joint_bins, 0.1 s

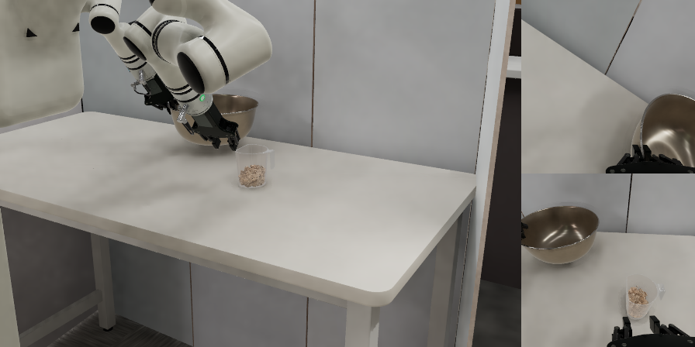R joints 6 102 -144 -119 -16 69 63, 347 -156 110, 70 9 -71, 13 -99 0, 32. L joints -53 -110 126 62 -11 -60 -99, 542 132 104, 67 5 -74, 43 -84 33, 7. Camera -605 -820 441, 81 49 -32, 52 -85 0

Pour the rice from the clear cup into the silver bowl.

135 132 133 136 130 128 128 137 128 128 128 128 128 128 128 0
